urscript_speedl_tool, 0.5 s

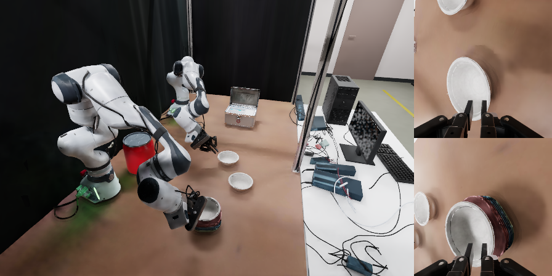R -48 731 624, 34 81 47, -44 58 -69, 15. L 54 780 1140, 63 78 2, -78 63 -7, 14. Camera 875, 0 51 86, 100 0 0

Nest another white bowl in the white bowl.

speedl(in_tool([0.040, -0.183, 0.116, 0.06, -0.06, -0.07]), a=5) # right
rq_move(214) # right
speedl(in_tool([-0.166, -0.121, -0.073, -0.22, -0.10, -0.11]), a=5) # left
rq_move(212) # left
